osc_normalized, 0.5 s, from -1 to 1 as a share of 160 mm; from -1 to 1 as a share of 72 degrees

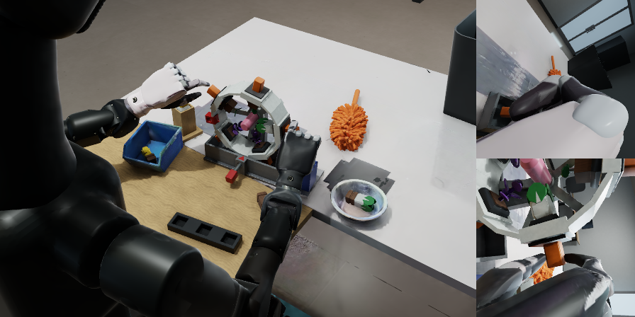R 576 -86 155, 82 55 -19, 27 -7 96, 21, tips -14 91 166, -12 129 173, -20 99 121, -39 101 117, -57 106 111. L 528 139 216, 85 -43 -32, 3 -57 82, 36, tips 8 97 164, 7 153 176, 24 114 117, 31 107 108, 55 106 110. Camera -214 -485 834, 62 44 -65, 57 -82 -2

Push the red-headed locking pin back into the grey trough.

[-0.003, 0.074, 0.248, -0.270, -0.024, 0.002, 1.00, 0.000, 0.000, 0.000, 0.000, 0.000, 0.000, 0.000, 0.000, 0.000, 0.000, 0.000, 0.000, 0.000, 0.000, 0.000, -0.316, -0.381, -0.488, 0.335, 0.099, -0.111, -0.01, 0.000, 0.000, 0.000, 0.000, 0.000, 0.000, 0.000, 0.000, 0.000, 0.000, 0.000, 0.000, 0.000, 0.000, 0.000]
